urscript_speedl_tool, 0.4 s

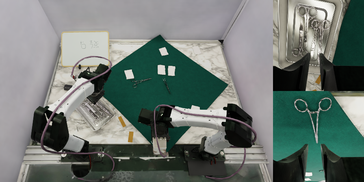R 116 884 289, 1 100 -1, -100 1 0, 28. L -208 835 424, -38 88 27, 59 1 80, 22. Camera 946, 1 87 49, 100 -1 0

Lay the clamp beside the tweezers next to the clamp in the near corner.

speedl(in_tool([-0.002, -0.003, 0.004, 0.00, 0.00, 0.01]), a=5) # right
rq_move(173) # right
speedl(in_tool([0.000, 0.000, 0.000, 0.00, 0.00, 0.00]), a=5) # left
rq_move(193) # left
